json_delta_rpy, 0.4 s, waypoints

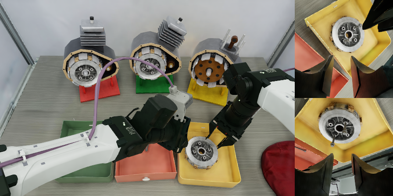R 288 -207 130, 5 6 -100, -69 -72 -8, 32. L 284 -99 137, 42 -67 -62, -62 -70 34, 31. Camera 4 0 709, 60 1 -80, 2 -100 0

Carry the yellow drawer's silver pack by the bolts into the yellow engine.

{"right": {"position": {"x": 7.9, "y": -5.7, "z": -7.2}, "rotation": {"roll": -1.6, "pitch": 3.6, "yaw": -21.9}}, "left": {"position": {"x": -11.9, "y": -30.4, "z": -22.8}, "rotation": {"roll": 8.9, "pitch": -14.8, "yaw": -15.4}, "grip": 0.35}}
